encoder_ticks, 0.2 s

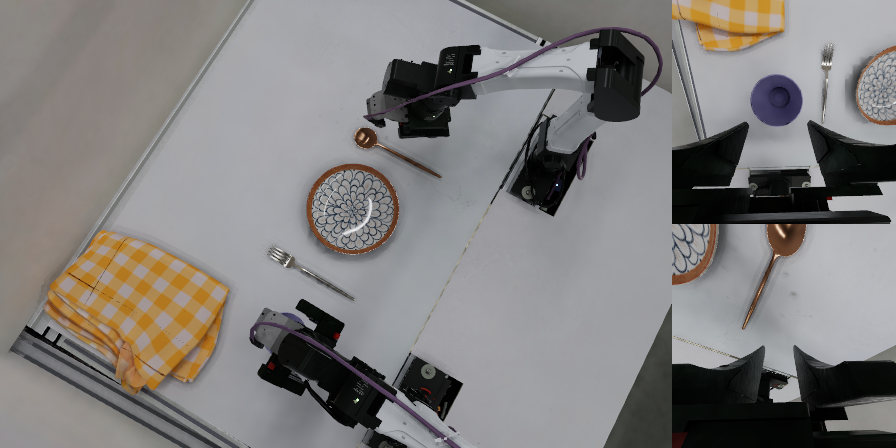R joints 20 89 65 -57 -2 -15, 253 -213 99, 13 10 -99, 58 -81 -1, 44. L joints -2 55 45 -40 -2 -2, 251 300 151, 63 1 -77, 1 -100 0, 95. Camera 201 229 1224, 10 -14 -98, -86 -51 -1
2279,3058,2790,1401,2025,1878,44,2024,2679,2559,1595,2031,2026,95

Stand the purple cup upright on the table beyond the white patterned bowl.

2279,3058,2790,1401,2025,1878,44,2032,2700,2539,1645,2037,2029,96
